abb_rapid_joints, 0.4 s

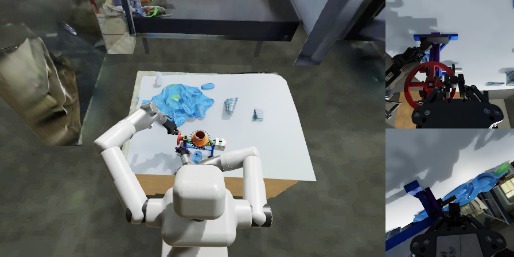R joints 71 8 -114 -97 -62 43 59, 443 105 55, 77 26 -58, 4 89 46, 0. L joints -104 33 127 -65 121 -3 63, 504 133 152, -5 -50 -86, 99 -11 0, 13. Camera -122 19 1243, 51 1 -86, 3 -100 1
T_ROB_R: MoveAbsJ [71.2,7.8,-114.3,-96.9,-61.6,43.0,58.9], vmax, fine, tool0;
T_ROB_R: g_MoveTo 0.0;
T_ROB_L: MoveAbsJ [-103.7,32.6,126.6,-65.3,121.2,-3.5,62.8], vmax, fine, tool0;
T_ROB_L: g_MoveTo 13.5;

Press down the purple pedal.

T_ROB_R: MoveAbsJ [71.9,8.2,-113.3,-98.2,-61.9,42.8,60.0], vmax, fine, tool0;
T_ROB_L: MoveAbsJ [-103.7,32.5,126.7,-65.3,121.2,-3.4,62.8], vmax, fine, tool0;
T_ROB_L: g_MoveTo 2.0;
